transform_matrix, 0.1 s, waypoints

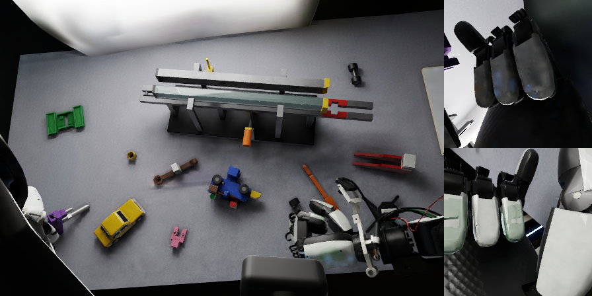R 245 -53 53, 28 17 -94, 55 -84 1, 28, tips 48 100 69, 50 47 74, 23 76 8, 36 74 -7, 49 74 -22. L 178 495 70, 12 -13 -99, 72 69 0, 23, tips 27 -103 63, 26 -55 66, 13 -81 3, 28 -79 -10, 44 -78 -23. Camera 142 22 852, 28 12 -95, 7 -99 -11
right matrix: 0.789 0.547 0.280 0.245 0.518 -0.837 0.175 -0.053 0.330 0.007 -0.944 0.053; gripper: 0.028; thumb: 0.048 0.100 0.069; index: 0.050 0.047 0.074; middle: 0.023 0.076 0.008; ring: 0.036 0.074 -0.007; little: 0.049 0.074 -0.022
left matrix: -0.682 0.721 0.118 0.178 0.711 0.692 -0.125 0.495 -0.172 -0.002 -0.985 0.070; gripper: 0.023; thumb: 0.027 -0.103 0.063; index: 0.026 -0.055 0.066; middle: 0.013 -0.081 0.003; ring: 0.028 -0.079 -0.010; little: 0.044 -0.078 -0.023

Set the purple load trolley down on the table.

right matrix: 0.786 0.546 0.289 0.245 0.515 -0.837 0.182 -0.053 0.342 0.006 -0.940 0.053; gripper: 0.035; index: 0.050 0.048 0.074
left matrix: -0.685 0.718 0.122 0.186 0.706 0.696 -0.131 0.484 -0.179 -0.004 -0.984 0.052; gripper: 0.028; thumb: 0.027 -0.102 0.063; index: 0.026 -0.056 0.065
